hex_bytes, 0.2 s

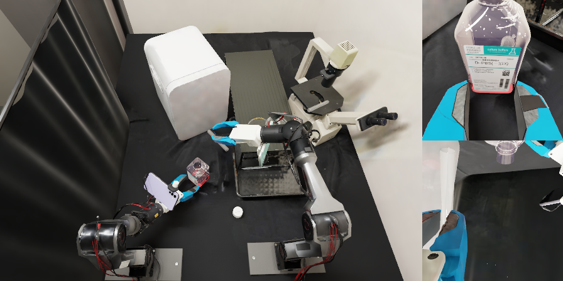R 5 766 476, -79 54 29, -35 -1 -94, 10. L -96 1012 384, 56 49 67, 77 0 -64, 63. Camera 1052, -1 86 51, 100 1 0

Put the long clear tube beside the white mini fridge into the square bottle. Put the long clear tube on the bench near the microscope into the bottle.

800800800800800800F2B8447F47DB7F784381C550
